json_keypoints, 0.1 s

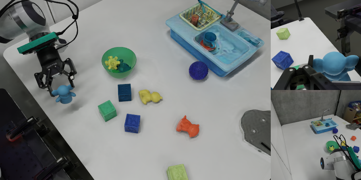R 352 100 159, -26 -91 -33, -91 35 -23, 76. Camera 251 -391 826, 37 40 -84, 74 -68 0
{"arm": {"points": [383.2, 208.3, 199.0, 395.4, 83.1, 170.0, 308.5, 116.0, 148.3]}}

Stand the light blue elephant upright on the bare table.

{"arm": {"points": [405.7, 238.3, 126.6, 393.8, 116.6, 111.8, 345.0, 136.4, 93.1]}}
